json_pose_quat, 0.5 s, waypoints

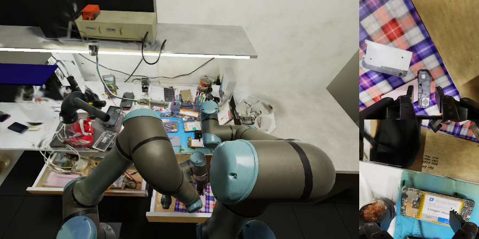R 500 -194 90, 18 -13 -98, -15 98 -15, 88. L 280 -185 -132, -15 -21 -97, 81 -59 0, 36. Camera -79 -17 920, 65 -2 -76, 1 -100 3
{"right": {"position": [0.500, -0.194, 0.090], "rotation": [0.084, -0.081, 0.991, -0.070], "gripper": 0.088}, "left": {"position": [0.280, -0.185, -0.132], "rotation": [0.060, 0.883, 0.450, -0.117], "gripper": 0.036}}

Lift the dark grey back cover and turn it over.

{"right": {"position": [0.527, -0.145, 0.082], "rotation": [0.104, -0.193, 0.975, -0.026], "gripper": 0.087}, "left": {"position": [0.287, -0.179, -0.072], "rotation": [0.112, 0.898, 0.421, -0.067], "gripper": 0.088}}
